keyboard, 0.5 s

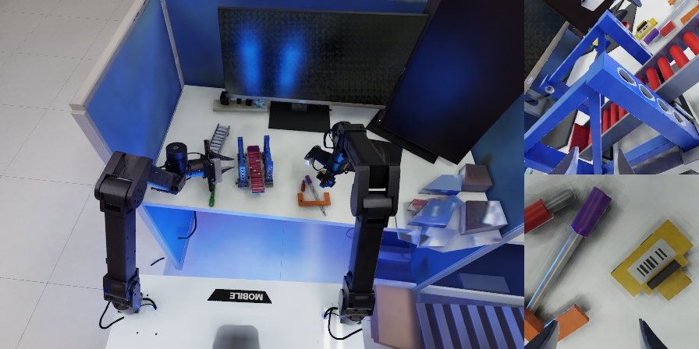R 249 886 575, -8 100 3, 61 2 79, 47. L -83 848 613, 94 17 30, 7 76 -65, 21. Camera 946, 2 83 56, 100 -3 0

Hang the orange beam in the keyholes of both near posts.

R> a4 f2 s33 k3 e36 l4 x13
